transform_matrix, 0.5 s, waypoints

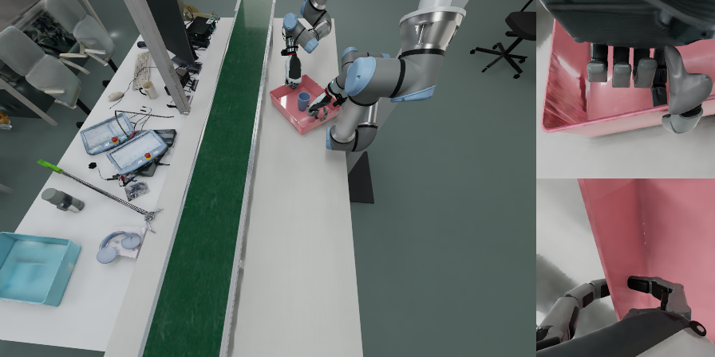R 370 -203 65, 37 -25 -90, -43 81 -40, 5, tips 17 127 186, 20 148 183, 5 133 125, -17 130 124, -39 129 119. L 176 97 65, -25 51 -82, 70 -49 -52, 8, tips -27 120 191, -26 144 188, -13 128 130, 9 128 128, 30 129 121. Camera 438 1043 1105, 3 -45 -89, -100 -6 0
right matrix: -0.825 -0.427 0.369 0.370 -0.530 0.811 -0.247 -0.203 -0.194 -0.399 -0.896 0.065; gripper: 0.005; thumb: 0.017 0.127 0.186; index: 0.020 0.148 0.183; middle: 0.005 0.133 0.125; ring: -0.017 0.130 0.124; little: -0.039 0.129 0.119
left matrix: 0.672 0.698 -0.246 0.176 0.701 -0.495 0.513 0.097 0.237 -0.517 -0.822 0.065; gripper: 0.008; thumb: -0.027 0.120 0.191; index: -0.026 0.144 0.188; middle: -0.013 0.128 0.130; ring: 0.009 0.128 0.128; little: 0.030 0.129 0.121

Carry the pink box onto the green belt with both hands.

right matrix: -0.822 -0.438 0.363 0.367 -0.537 0.809 -0.241 -0.201 -0.188 -0.393 -0.900 0.061; gripper: 0.049; thumb: 0.018 0.109 0.193; index: 0.020 0.164 0.190
left matrix: 0.669 0.703 -0.241 0.177 0.703 -0.493 0.512 0.097 0.241 -0.512 -0.824 0.062; gripper: 0.050; thumb: -0.028 0.102 0.198; index: -0.027 0.158 0.194
